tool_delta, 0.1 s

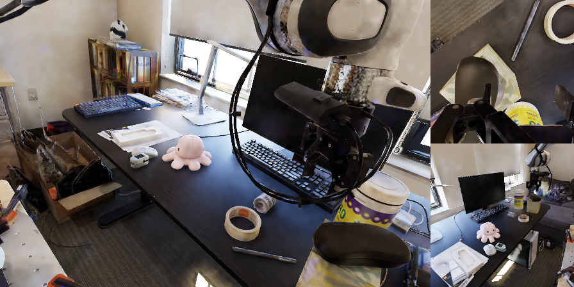R 226 241 360, 2 100 -2, -20 2 98, 73. Camera 474, 6 44 89, 99 -13 0

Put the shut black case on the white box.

R440440508497502515514
